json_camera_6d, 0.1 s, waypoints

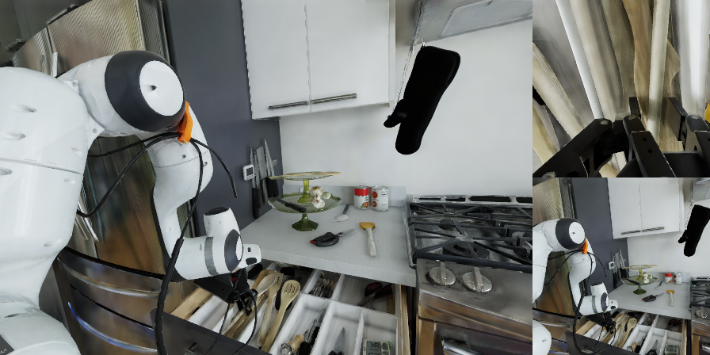R -69 411 750, 19 94 30, -78 -4 63, 27. Camera 416, -9 -98 -17
{"arm": {"position": [-0.069, 0.411, 0.750], "rotation": [-0.600, 0.351, -0.719, -0.777, -0.043, 0.628], "gripper": 0.027}}

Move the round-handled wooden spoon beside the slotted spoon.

{"arm": {"position": [-0.069, 0.413, 0.752], "rotation": [-0.606, 0.349, -0.715, -0.772, -0.041, 0.635], "gripper": 0.000}}
